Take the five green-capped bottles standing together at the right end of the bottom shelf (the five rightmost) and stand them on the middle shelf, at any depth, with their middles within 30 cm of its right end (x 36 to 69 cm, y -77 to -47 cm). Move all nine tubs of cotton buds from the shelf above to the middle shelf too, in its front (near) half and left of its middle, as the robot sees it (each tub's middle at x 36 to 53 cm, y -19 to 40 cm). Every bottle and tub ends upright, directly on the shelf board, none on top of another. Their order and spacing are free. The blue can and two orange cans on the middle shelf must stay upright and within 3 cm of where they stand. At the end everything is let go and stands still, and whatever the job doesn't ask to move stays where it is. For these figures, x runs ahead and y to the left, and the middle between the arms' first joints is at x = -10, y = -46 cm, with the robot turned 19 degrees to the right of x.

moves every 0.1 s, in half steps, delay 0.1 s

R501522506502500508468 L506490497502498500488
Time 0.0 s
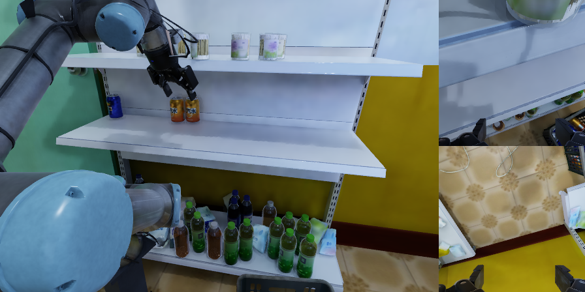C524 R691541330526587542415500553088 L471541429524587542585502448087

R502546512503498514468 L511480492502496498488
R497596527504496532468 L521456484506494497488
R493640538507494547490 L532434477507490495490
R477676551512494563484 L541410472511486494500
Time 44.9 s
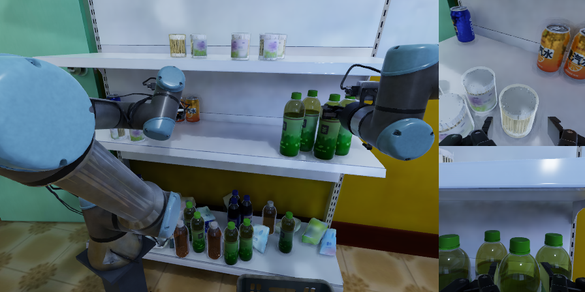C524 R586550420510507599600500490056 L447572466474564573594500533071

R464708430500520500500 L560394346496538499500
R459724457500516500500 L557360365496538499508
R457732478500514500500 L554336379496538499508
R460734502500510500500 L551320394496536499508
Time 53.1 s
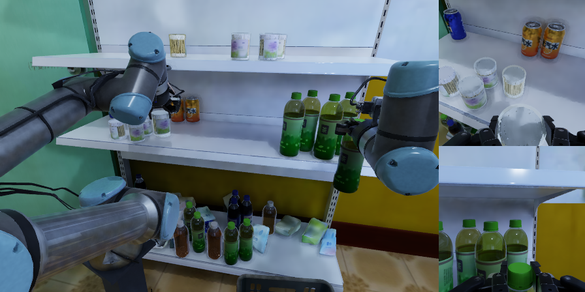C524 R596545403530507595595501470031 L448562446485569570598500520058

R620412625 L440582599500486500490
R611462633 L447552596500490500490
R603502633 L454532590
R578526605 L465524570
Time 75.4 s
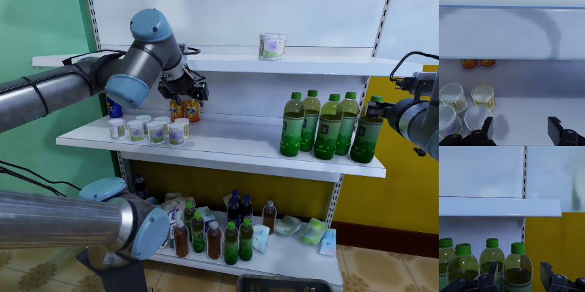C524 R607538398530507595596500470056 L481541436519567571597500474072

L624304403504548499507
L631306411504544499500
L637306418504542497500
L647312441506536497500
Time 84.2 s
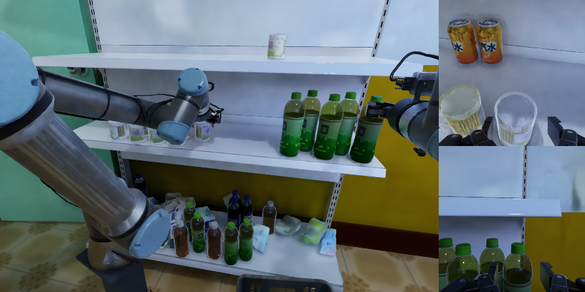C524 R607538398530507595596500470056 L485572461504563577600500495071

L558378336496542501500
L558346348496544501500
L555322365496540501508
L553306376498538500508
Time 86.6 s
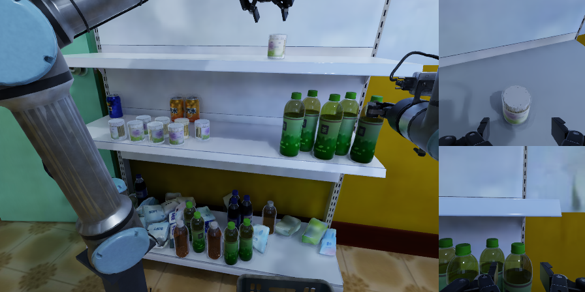C524 R607538398530507595596500470056 L538487445538570561584500446079

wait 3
L509506513
L517512525
L532530549
L546546570
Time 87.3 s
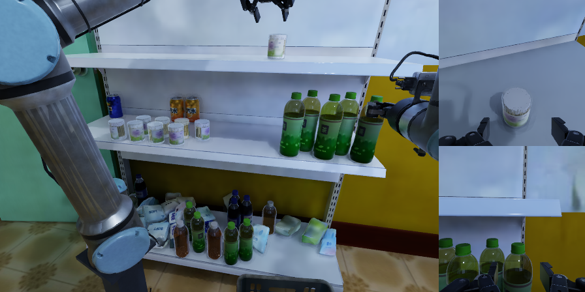C524 R607538398530507595596500470056 L540488447539569561584500446079

L550558578
L550566578
L541562565
L533556553
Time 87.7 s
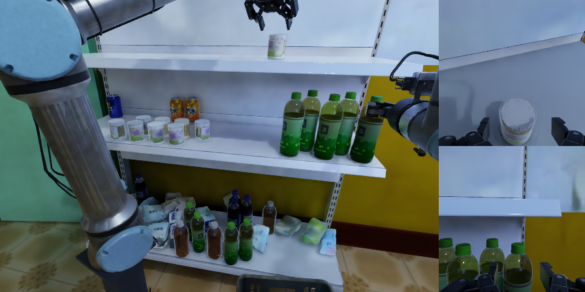C524 R607538398530507595596500470056 L546494456539569561584500446079

L523542536
L515530524
L509520515500500500460
L506514509500500500460
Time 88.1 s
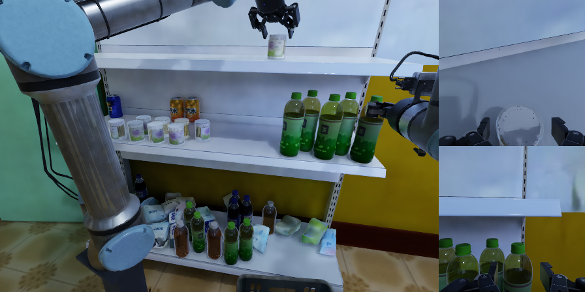C524 R607538398530507595596500470056 L548499460539569561584500446079

L503508506500500500460
L503504504
L500490502500500500460
L500478500500500500460
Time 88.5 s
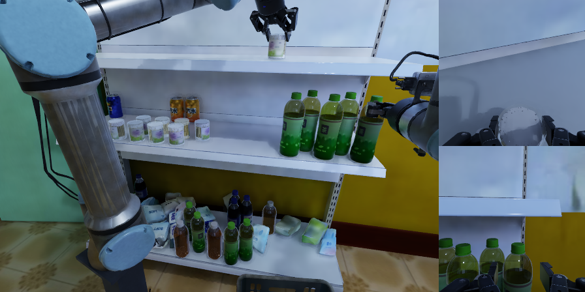C524 R607538398530507595596500470056 L549499461539569561584500446058

L500460500498500500460
L500442498500500500460
L500450498
L500462498
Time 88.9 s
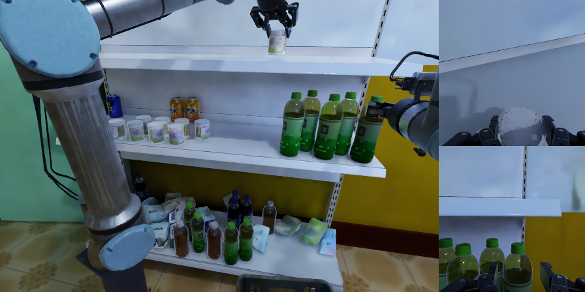C524 R607538398530507595596500470056 L549495461539569561584500446058

L500478498
L500488498
L500494500
hold
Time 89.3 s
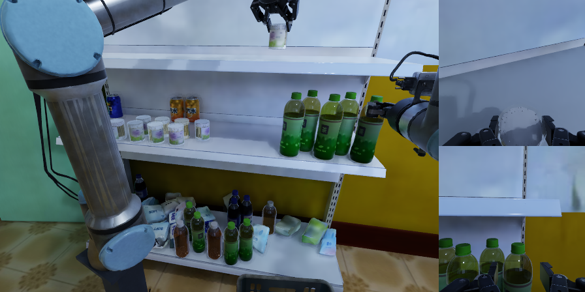C524 R607538398530507595596500470056 L549492461539569561584500446058

hold
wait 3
L488496480
L478492461500502500490
L453486417500506500490
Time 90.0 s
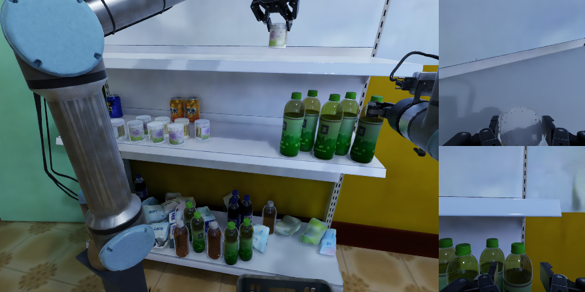C524 R607538398530507595596500470056 L548491460539569561584500446058

L430482379500510500490
L407488347500514500490
L389494328500518500490
L372516323500516500490
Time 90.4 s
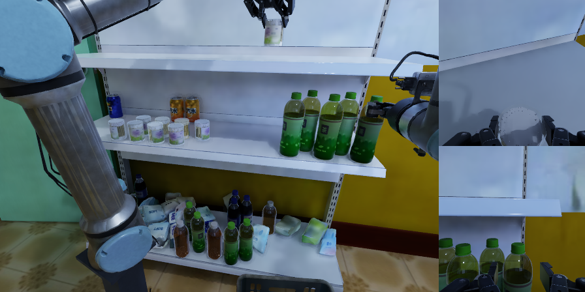C524 R607538398530507595596500470056 L540489445541569559582500443058

L362534325500516500490
L358568355500508500490
L355596384500500500490
L362634431500490500490
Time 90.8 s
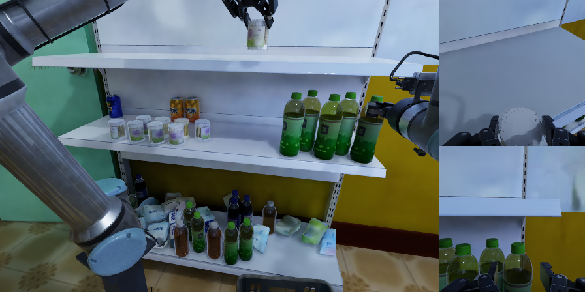C524 R607538398530507595596500470056 L523494425544569557579500438058

L370662468500480500490
L384684500500472500490
L395700525500468500490
L406708539500464500490
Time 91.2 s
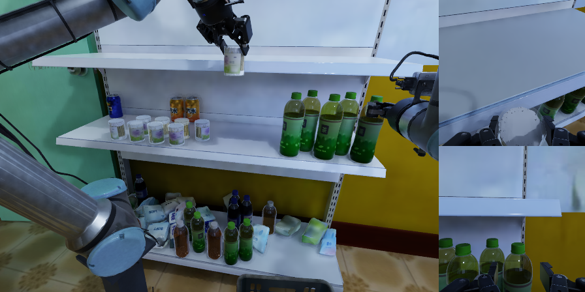C524 R607538398530507595596500470056 L508513422539569560584500445058

L413714545500462500490
L419716553500460500490
L420716558500460500490
L420712569500458500490
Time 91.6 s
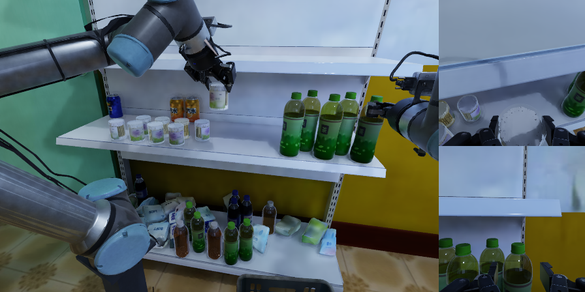C524 R607538398530507595596500470056 L498539428529569566591500459058

L420708579500454500490
L417684598500450500490
L414660613500446500490
L422618621500448500490
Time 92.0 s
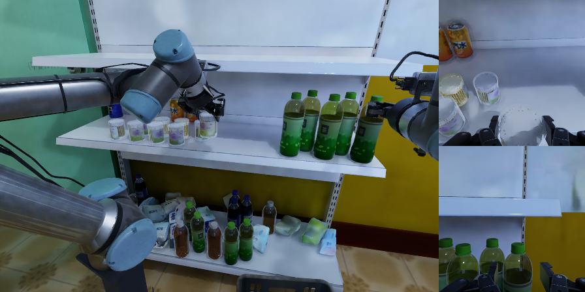C524 R607538398530507595596500470056 L489562438516569570597500477058

L428584622500452500490
L444558601500462500490
L460546577500472500490
L473534550500482500490
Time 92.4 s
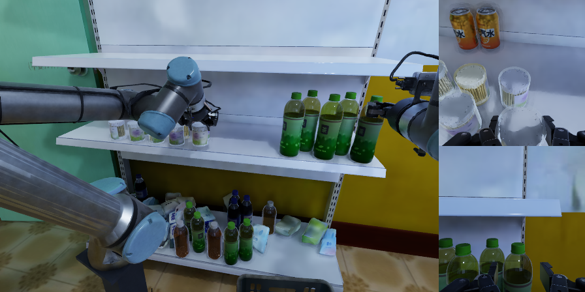C524 R607538398530507595596500470056 L481572452503569572600500496058

L485528529500490500490
L491518516
L495512507
L496508503
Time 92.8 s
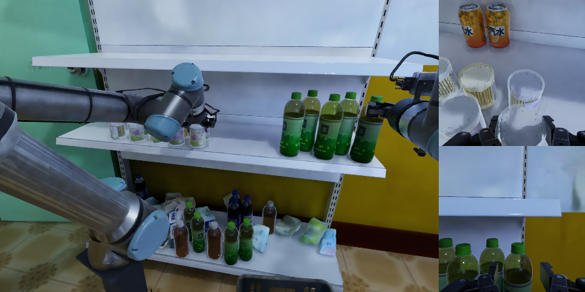C524 R607538398530507595596500470056 L479575455500569572600500500058

L498506500
L500504500
L500504500
L500504500
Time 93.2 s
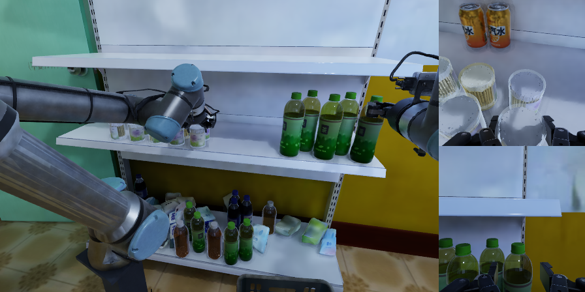C524 R607538398530507595596500470056 L479575455500569572600500500058

hold
L500504498500500500514
L500502498500500500514
L499490482498500500514
L498476468498500500514
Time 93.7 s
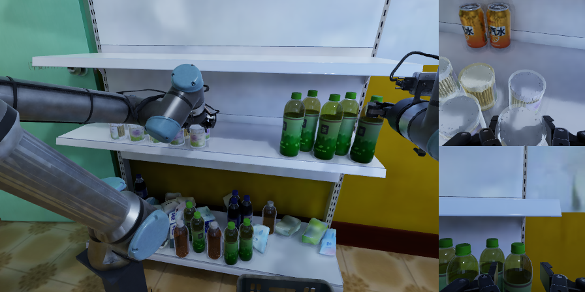C524 R607538398530507595596500470056 L479575455500569572600500500062

L494450430500500500509
L492424398
L491418380
L489416370
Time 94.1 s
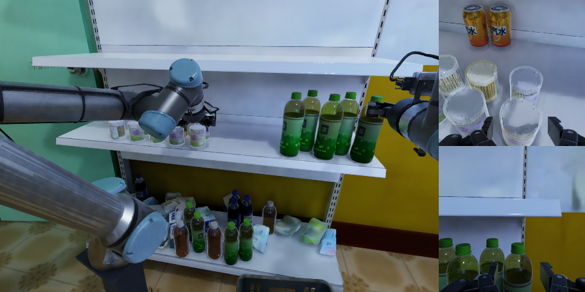C524 R607538398530507595596500470056 L479570446499570572600501500071

L488426384
L487438403
L489456433
L492472459
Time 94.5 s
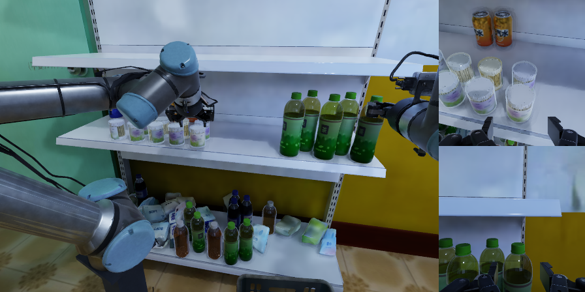C524 R607538398530507595596500470056 L478562433499570572600501500071

L495484476
L498490488
L499494494
L500494498
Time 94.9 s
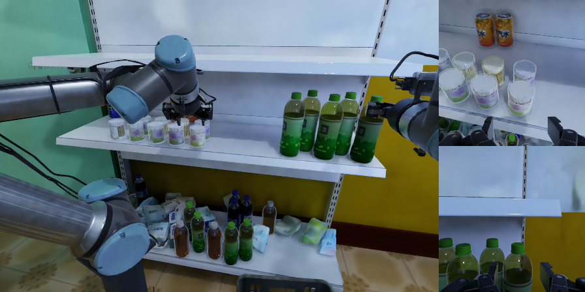C524 R607538398530507595596500470056 L477560430499569572600501500071

L500496498
hold
hold
hold
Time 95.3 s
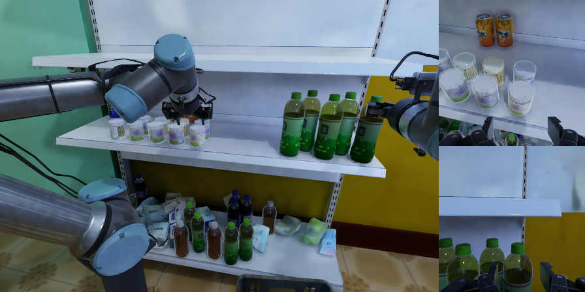C524 R607538398530507595596500470056 L477559430500569572600500500071

hold
hold
hold
hold
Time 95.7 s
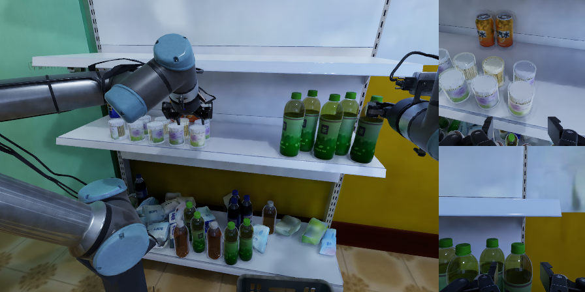C524 R607538398530507595596500470056 L477559430500569572600500500071

hold
hold
hold
hold
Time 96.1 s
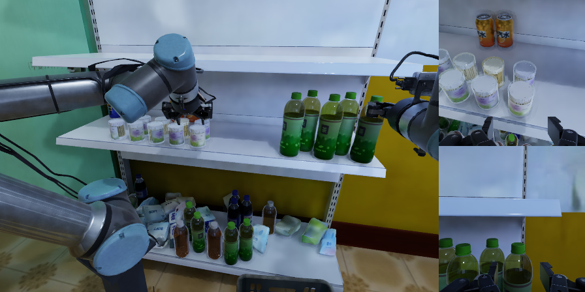C524 R607538398530507595596500470056 L477559430500569572600500500071

hold
hold
hold
hold
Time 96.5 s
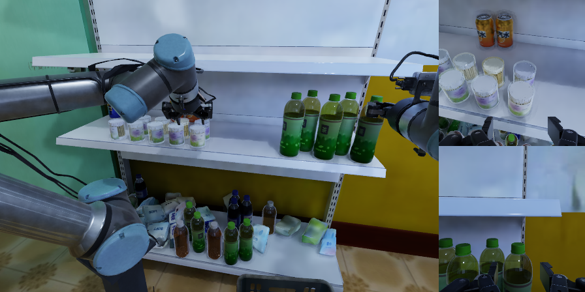C524 R607538398530507595596500470056 L477559430500569572600500500071

done
